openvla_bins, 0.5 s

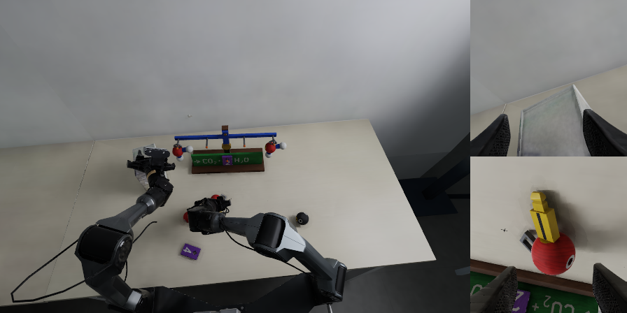R -87 183 992, 13 -5 99, -97 21 14, 62. L -325 -8 940, -42 -55 72, 83 8 55, 59. Camera 983, -3 -56 -83

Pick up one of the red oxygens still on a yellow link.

129 130 147 127 128 128 151 128 128 128 128 128 128 154
